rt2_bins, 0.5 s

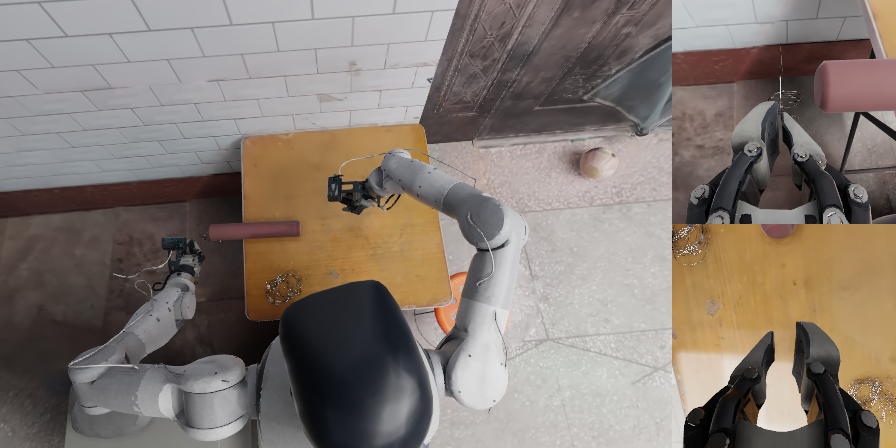R 476 -50 168, -4 56 -83, 98 -12 -13, 15. L 436 450 54, 88 -5 -47, -6 -100 0, 1. Camera 55 3 1327, 30 -2 -95, -9 -100 -1

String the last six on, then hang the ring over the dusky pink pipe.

0 128 128 128 128 128 128 222 132 125 123 128 128 131 255
